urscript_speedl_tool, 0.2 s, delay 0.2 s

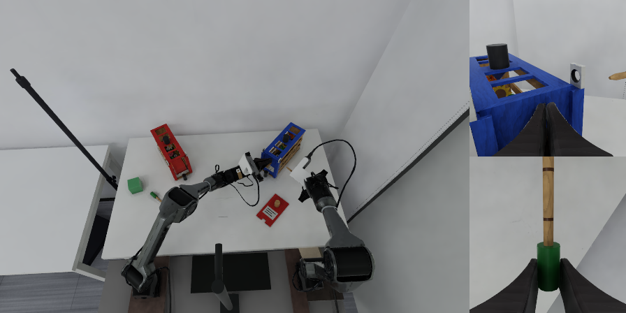R 287 889 451, 21 88 41, 65 -45 61, 15. L 128 907 586, 93 -4 38, 38 2 -93, 0. Camera 1032, -2 83 56, 100 2 0

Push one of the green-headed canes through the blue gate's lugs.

speedl(in_tool([0.006, -0.001, 0.002, 0.01, 0.01, -0.01]), a=5) # right
rq_move(255) # right
speedl(in_tool([0.000, -0.002, 0.004, 0.03, -0.01, 0.01]), a=5) # left
rq_move(255) # left
